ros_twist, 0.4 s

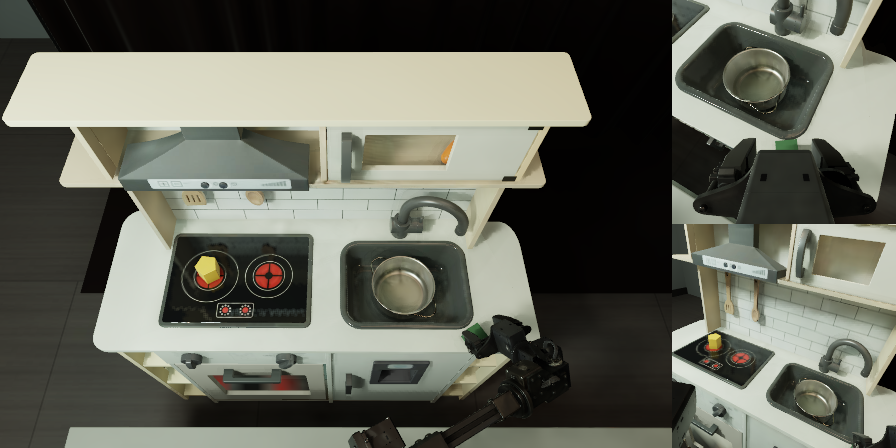R 238 -247 74, 62 27 -74, 41 -91 0, 50. Camera 0 0 837, 51 -2 -86, -3 -100 0

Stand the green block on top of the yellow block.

twist: {linear: {x: -0.016, y: -0.016, z: -0.023}, angular: {x: -0.02, y: 0.05, z: 0.09}}
gripper: {position: 0.050}
